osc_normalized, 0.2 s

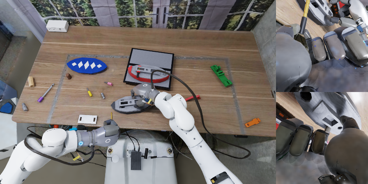R 433 18 64, -16 19 -97, -98 -11 14, 28, tips -66 -145 226, -66 -185 228, -31 -144 132, -12 -150 120, 3 -158 114. L 295 125 94, 72 2 -70, 8 -100 6, 9, tips -61 155 217, -61 172 218, -29 146 128, -12 151 120, 5 160 111. Camera 121 -9 855, 42 1 -91, 0 -100 -2

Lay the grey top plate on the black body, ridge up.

[0.001, 0.004, -0.007, 0.015, 0.000, 0.000, 1.00, 0.000, 0.000, 0.000, 0.000, 0.000, 0.000, 0.000, 0.000, 0.000, 0.000, 0.000, 0.000, 0.000, 0.000, 0.000, 0.000, 0.000, 0.000, 0.000, 0.000, 0.000, 1.00, 0.000, 0.000, 0.000, 0.000, 0.000, 0.000, 0.000, 0.000, 0.000, 0.000, 0.000, 0.000, 0.000, 0.000, 0.000]
